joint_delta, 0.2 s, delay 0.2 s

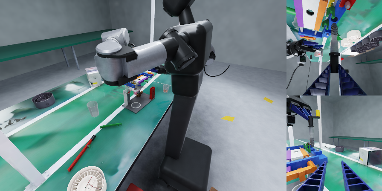R joints 18 -43 20 -107 11 -44 -55, 306 -129 229, 66 72 22, 74 -67 2, 34. L joints -48 79 -28 -130 -77 -52 106, 336 53 347, 20 -69 -70, 96 28 0, 19. Camera -163 769 644, 41 -72 -56, -87 -50 0

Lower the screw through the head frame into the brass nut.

R500500500500500500500499 L521496496503494514523481
